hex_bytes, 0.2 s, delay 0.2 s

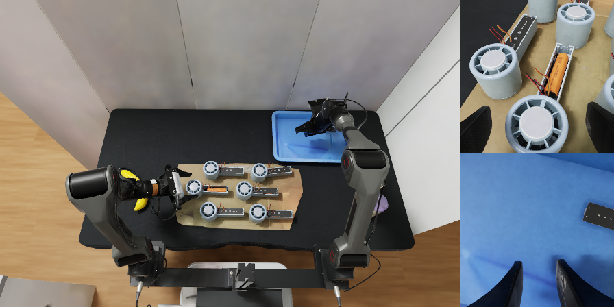R 319 949 586, -8 98 20, 97 3 24, 25. L -139 932 354, 79 54 27, 31 2 -95, 78. Camera 1013, 0 89 46, 100 0 0

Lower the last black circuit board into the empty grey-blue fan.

82F8FC8287CC8338A4C308008008008008008003A9
